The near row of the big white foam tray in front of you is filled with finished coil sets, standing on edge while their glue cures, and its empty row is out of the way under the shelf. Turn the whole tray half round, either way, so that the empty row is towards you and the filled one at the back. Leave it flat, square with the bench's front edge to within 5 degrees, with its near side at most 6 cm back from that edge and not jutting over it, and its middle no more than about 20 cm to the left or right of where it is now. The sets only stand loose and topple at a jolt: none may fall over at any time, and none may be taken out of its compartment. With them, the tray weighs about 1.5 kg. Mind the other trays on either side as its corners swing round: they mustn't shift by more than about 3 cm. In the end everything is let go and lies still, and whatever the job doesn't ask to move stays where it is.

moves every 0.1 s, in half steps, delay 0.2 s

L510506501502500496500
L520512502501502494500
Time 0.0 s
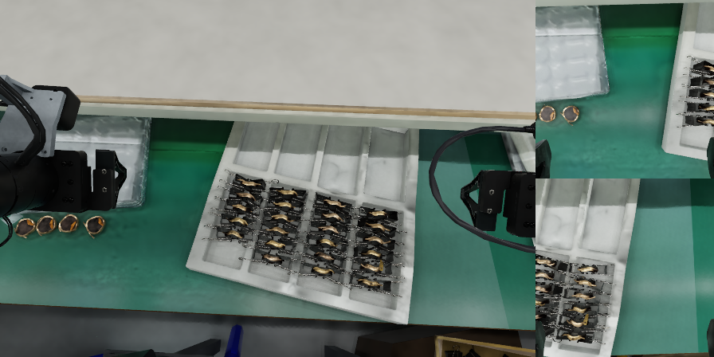C565 R575599289504587549600498495098 L436598297500586550600502496098

L547522504505504493495
L568524502512506495495
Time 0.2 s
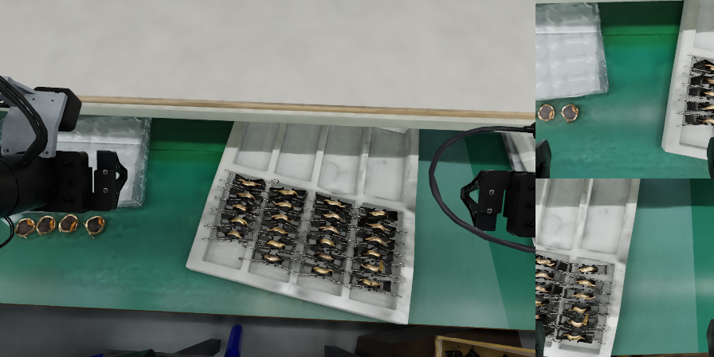C565 R575599289504587549600498495098 L436601297501587549600501496098

L562518496512504497500
L558516495512500499495
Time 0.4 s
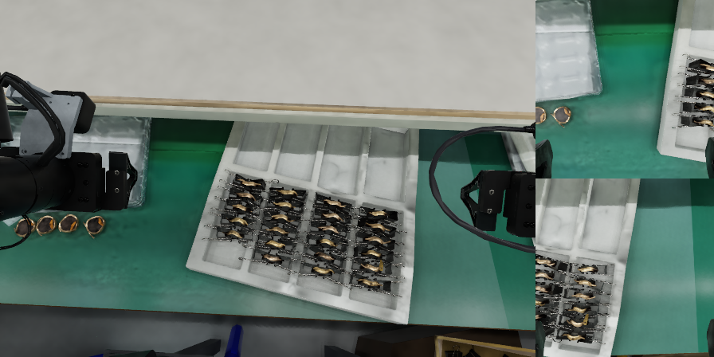C565 R575599289504587549600498495098 L443604299505587550600499492094

L558520499512498501495
L566530500510498501500
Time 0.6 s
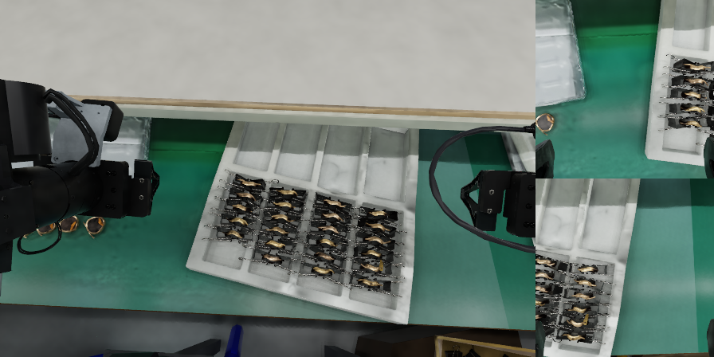C565 R575599289504587549600498495098 L448606298506585552600499490092

L542518498508494501500
L540518500510494499494
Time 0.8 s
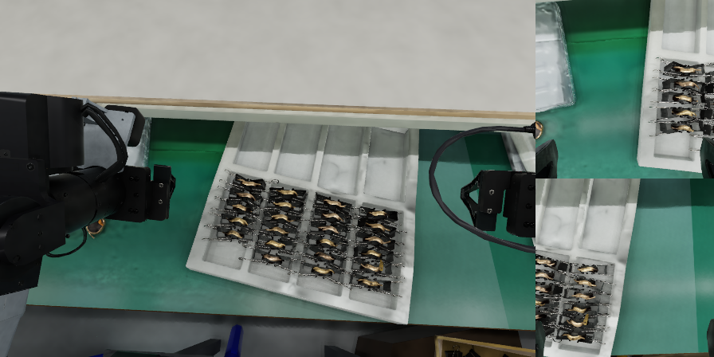C565 R575599289504587549600498495098 L455610299508584553599499487090

L549518504512494499494
L564526502512498499500
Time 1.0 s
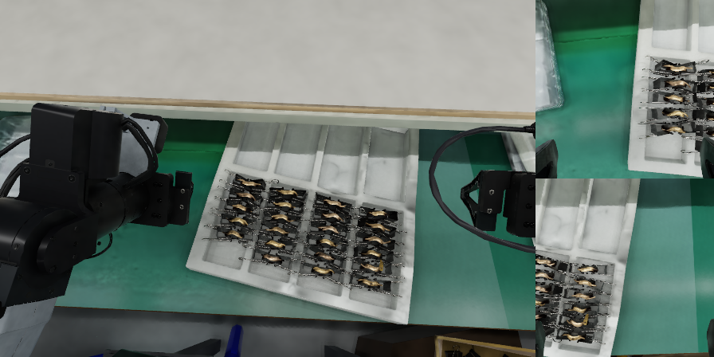C565 R575599289504587549600498495098 L460613299508584554599499487086

L542516500510496501500
L540516502510494501495
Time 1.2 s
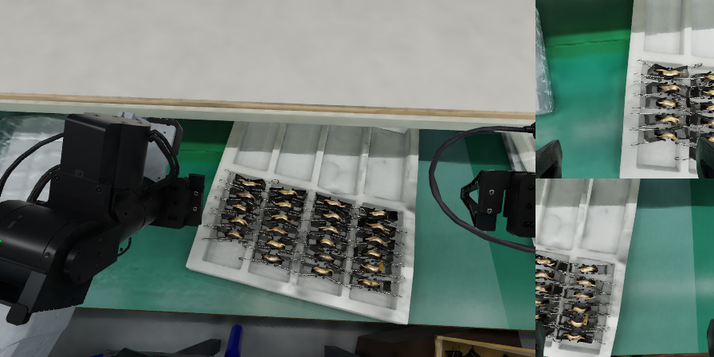C565 R575599289504587549600498495098 L465615299509583555599499485084

L549518508512494501495
L565526506512498499500
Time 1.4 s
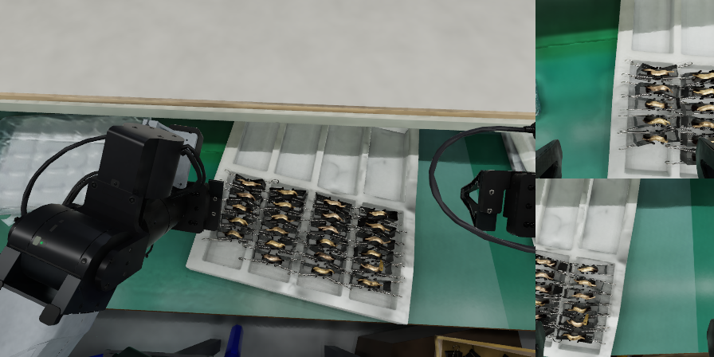C565 R575599289504587549600498495098 L470618299509581557599500485081

L543522506508496501500
L541526508506494501494
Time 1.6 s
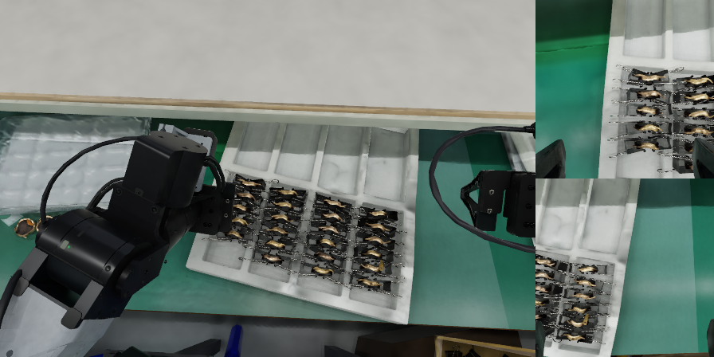C565 R575599289504587549600498495098 L475620299511580559599499483080

L551528511510496501494
L567536512510498501500
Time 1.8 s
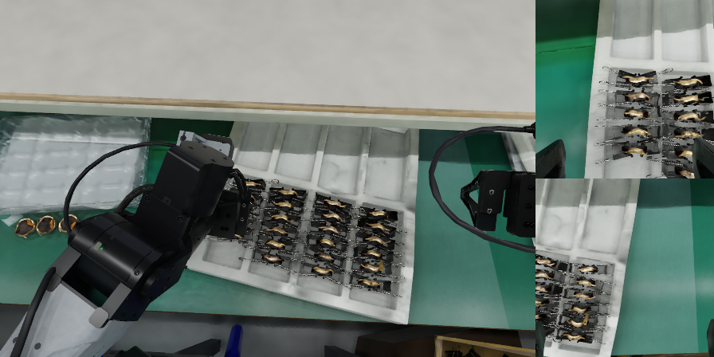C565 R575599289504587549600498495098 L478622300510579560599499483077

L545528506506496501500
L543526508506496501495
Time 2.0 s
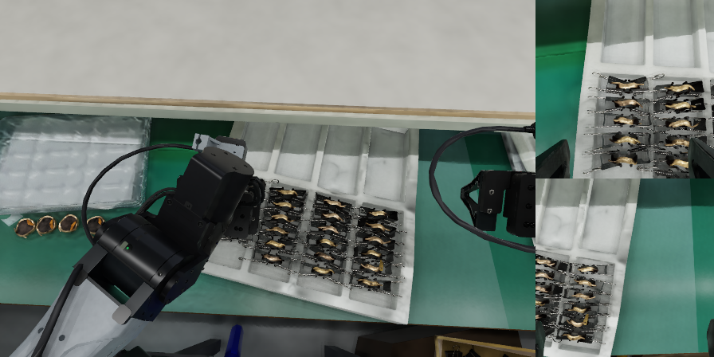C565 R575599289504587549600498495098 L485625300512578562598499482075

L551524513510496501495
L568534514510498501500
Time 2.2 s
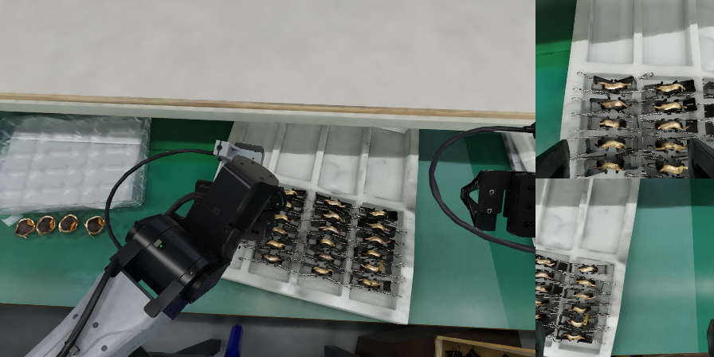C565 R575599289504587549600498495098 L489628301512578562598499482072

L545530508506496503500
L543528510506496503494
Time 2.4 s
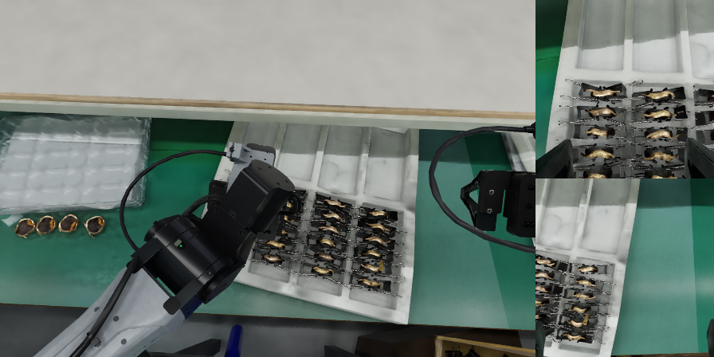C565 R575599289504587549600498495098 L495631302513576564598499480070

L553524513508498501494
L570532516508500501500
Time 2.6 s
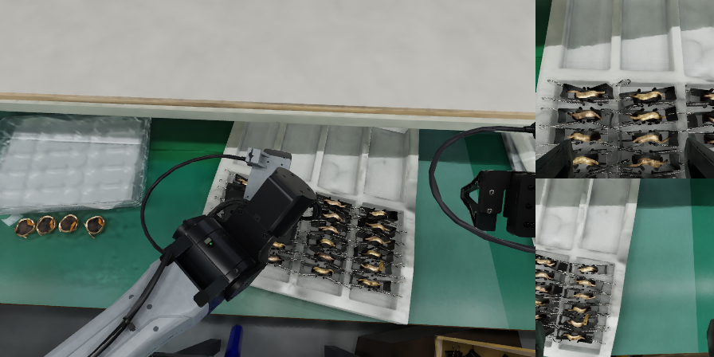C565 R575599289504587549600498495098 L498633302513576564598500481067

L549522512508498501500
L552516515510498499495
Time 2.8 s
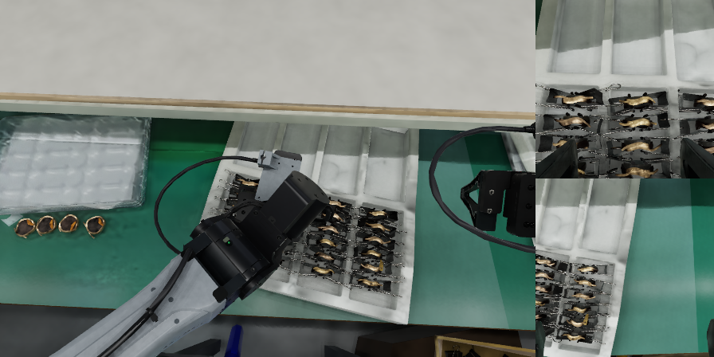C565 R575599289504587549600498495098 L504638303513576564598501479065

L562510520512498497495
L576520521510500497500
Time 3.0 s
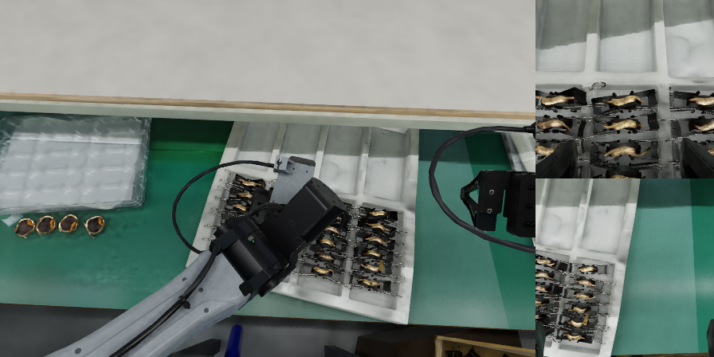C565 R575599289504587549600498495098 L508640303513575565598501479062

L560506519510498497500
L562498524512498495494
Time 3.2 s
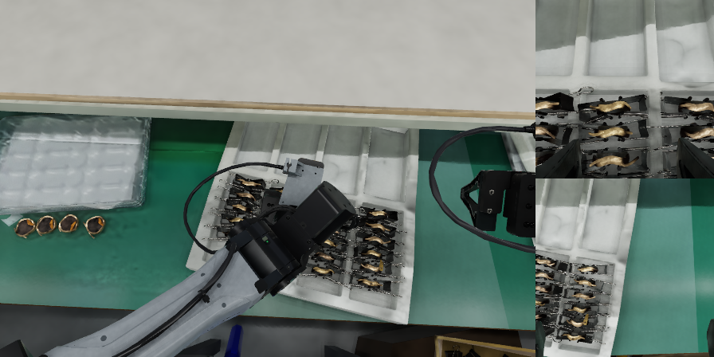C565 R575599289504587549600498495098 L513645304513575565598502478060

L571496530513498493494
L585506532514500495500
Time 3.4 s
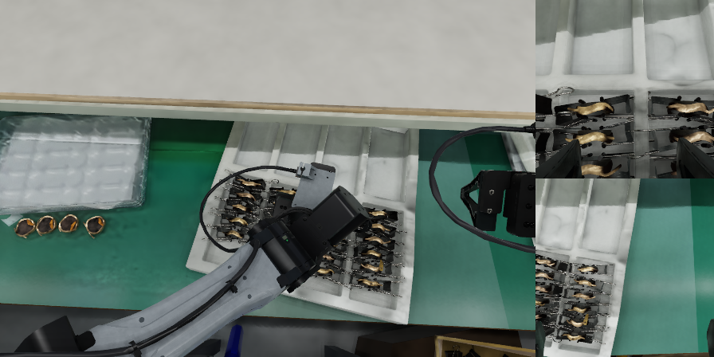C565 R575599289504587549600498495098 L517648305513575565597502478058

L562504522510500497500
L562504524510500497500
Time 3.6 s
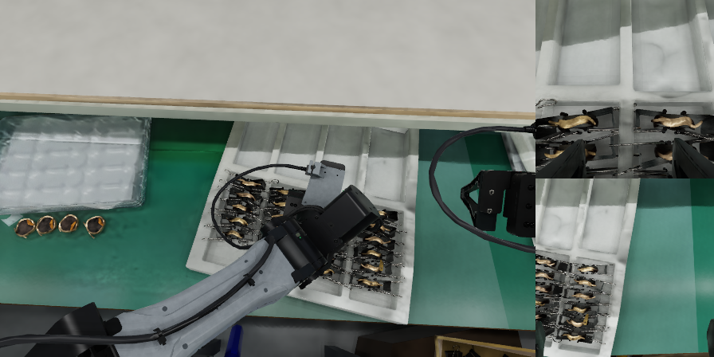C565 R575599289504587549600498495098 L523650307514574566597502477055

L571500534512498495500
L586508538513500493500
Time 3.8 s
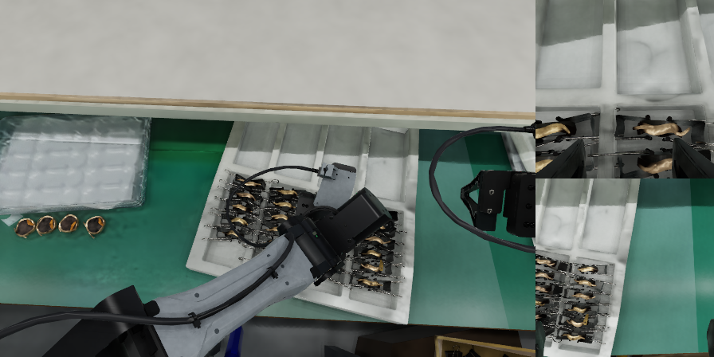C565 R575599289504587549600498495098 L526653308514574566597503477055

L563506526510500495500
L559508529510498497500
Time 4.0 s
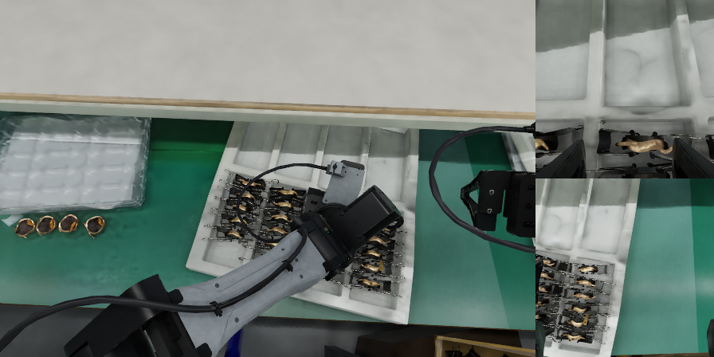C565 R575599289504587549600498495098 L533655310515572567597502476055

L566504538510498495500
L572508542510498495500
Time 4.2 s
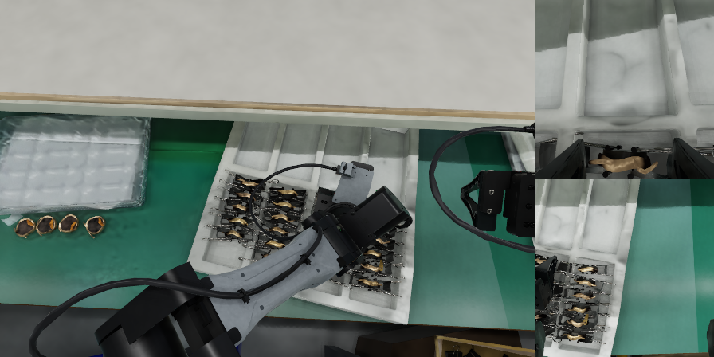C565 R575599289504587549600498495098 L536658312515572567597502476055

L559508535508500497500
L549502534508500497500
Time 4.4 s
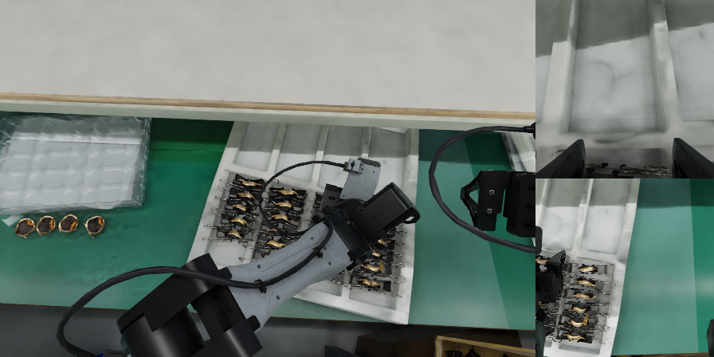C565 R575599289504587549600498495098 L541660315515572568597502476055

L543496532510500495500
L537494533510500495500
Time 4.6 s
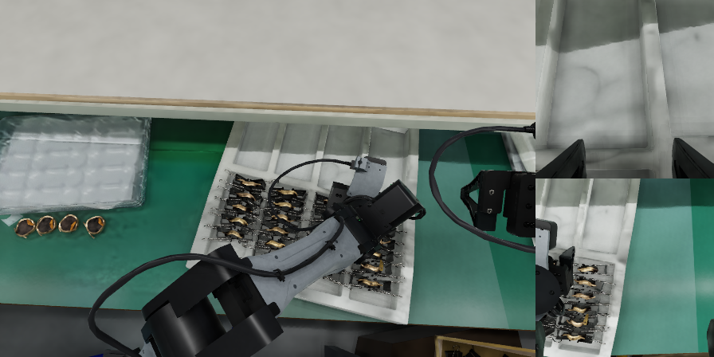C565 R575599289504587549600498495098 L544663317515572568597502476055

L529496529508500497500
L525494528506500499500
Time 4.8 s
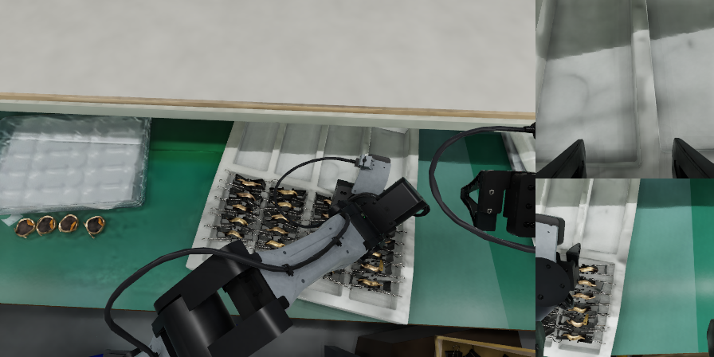C565 R575599289504587549600498495098 L546664319516571569597501476055

L522492526506500499500
L520490526506500499500
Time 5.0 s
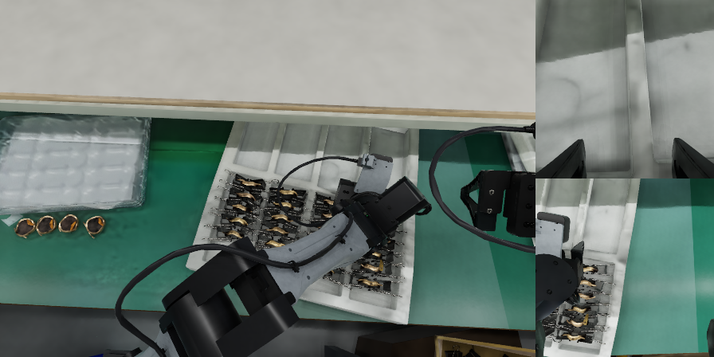C565 R575599289504587549600498495098 L548665319516571569597501476055

L516494525506500499500
L515496527
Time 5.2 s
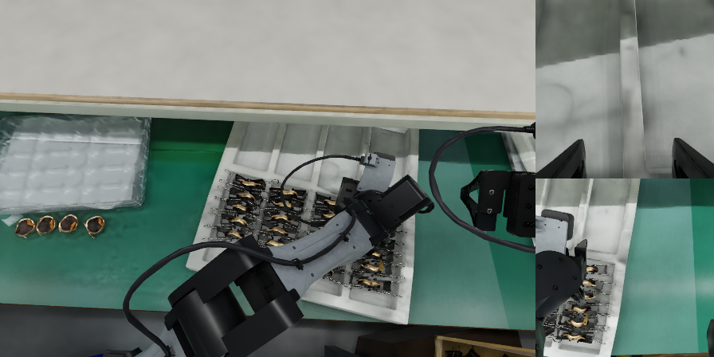C565 R575599289504587549600498495098 L549665320517570569597500476055

L510494525
L508490523
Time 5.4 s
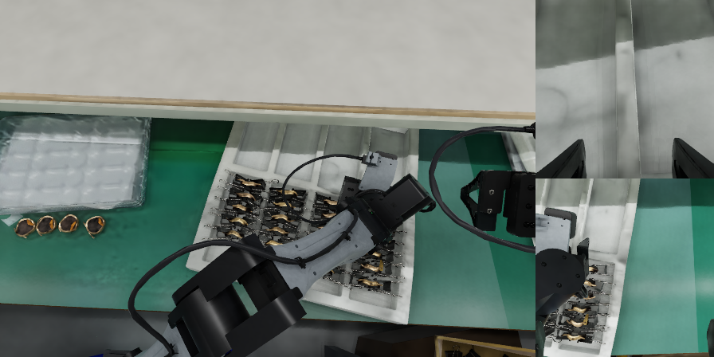C565 R575599289504587549600498495098 L550666321517570569597501476055

L506488520
L504488520
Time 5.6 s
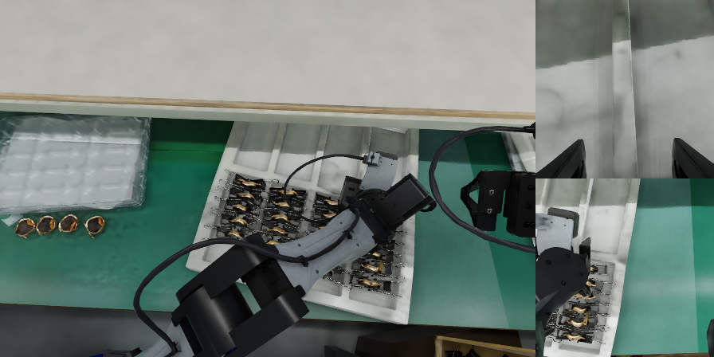C565 R575599289504587549600498495098 L551666321517570569597501476055

L501492516
L499494510
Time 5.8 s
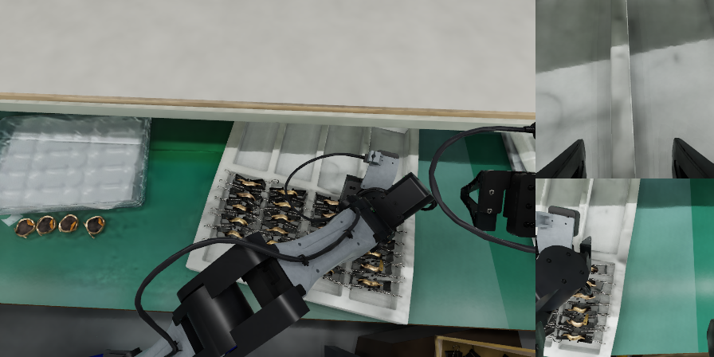C565 R575599289504587549600498495098 L551665322517570570597500476055

L501496506
hold
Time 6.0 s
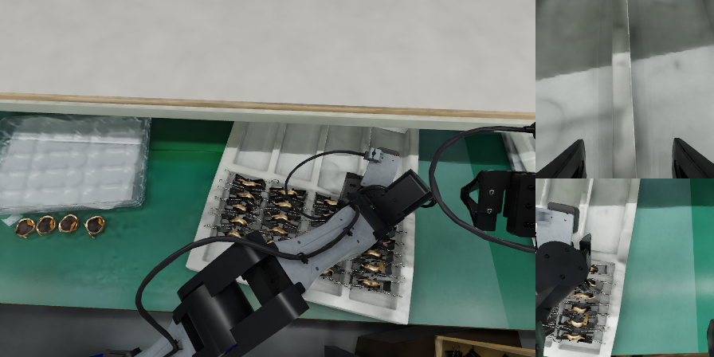C565 R575599289504587549600498495098 L551665323517569570597501476055

hold
hold
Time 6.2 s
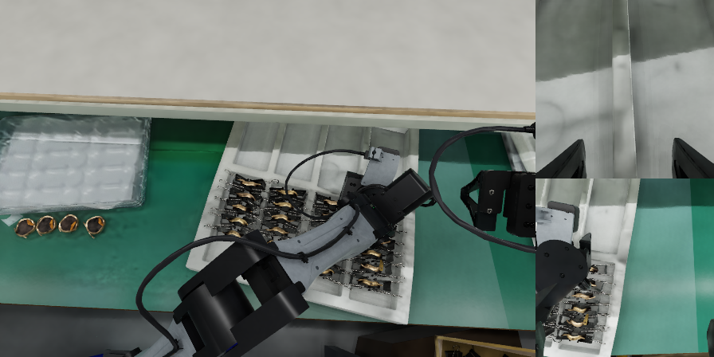C565 R575599289504587549600498495098 L551665324517569570597501476055

hold
L503510516
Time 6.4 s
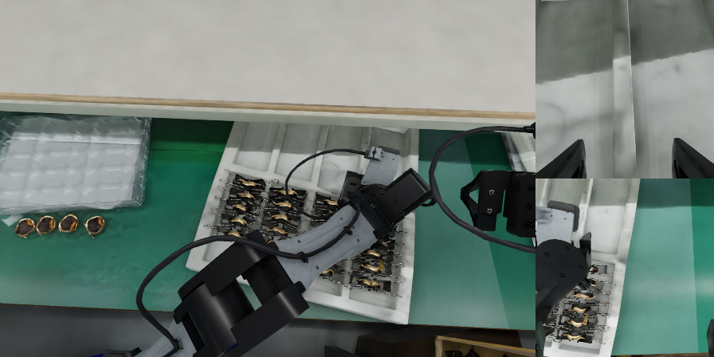C565 R575599289504587549600498495098 L551664324517569570597501476055

L507520532
L505520528
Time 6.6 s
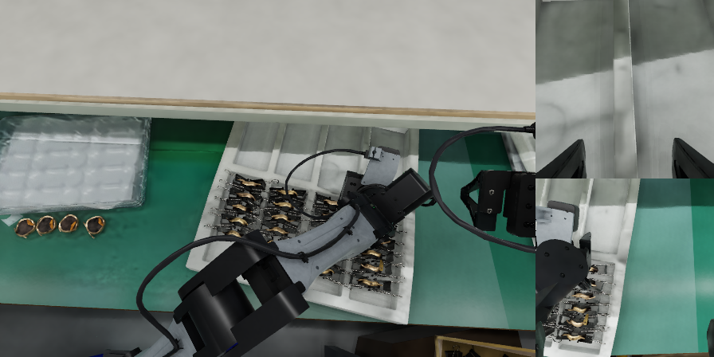C565 R575599289504587549600498495098 L551664324517569571597501476055

L502522526498498502495
L508518523498500500495
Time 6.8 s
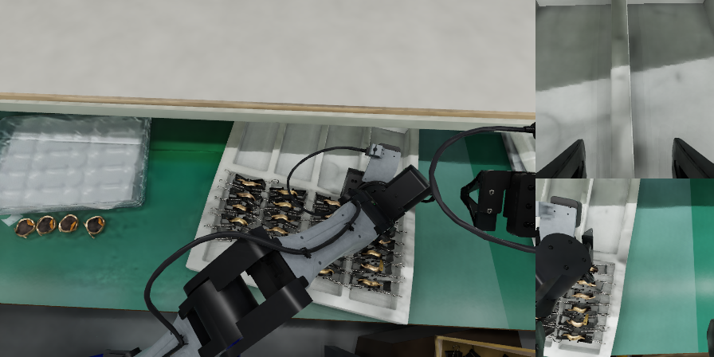C565 R575599289504587549600498495098 L551667328516568571597502477055

L512516523
L504518518
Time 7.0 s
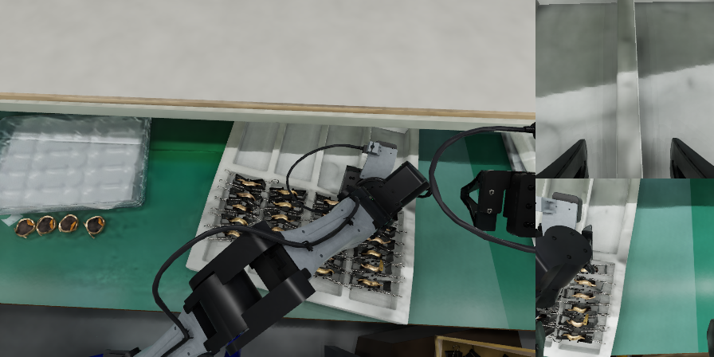C565 R575599289504587549600498495098 L553668330516568572597501478051

L501518514
L503516510496502500489
